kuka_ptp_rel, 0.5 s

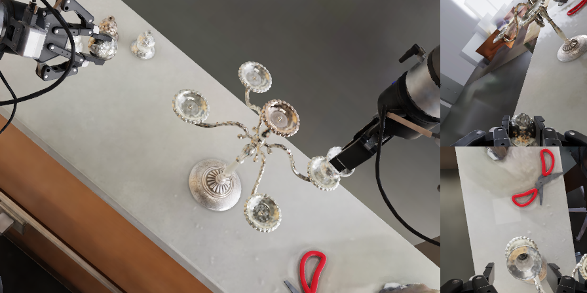R joints 78 -104 109 -95 -90 -67, 405 -372 271, 0 0 -100, -82 57 0, 68. L joints 50 -56 123 -222 -111 -118, 527 25 142, 41 -82 -40, -69 0 -72, 34. Camera 0 -1 847, 50 -25 -83, 15 -92 36

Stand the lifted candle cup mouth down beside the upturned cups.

R: GRIP(68.2)
L: PTP_REL {A1 3.67, A2 -0.56, A3 -0.89, A4 15.99, A5 -2.06, A6 -18.93}
L: GRIP(0.0)
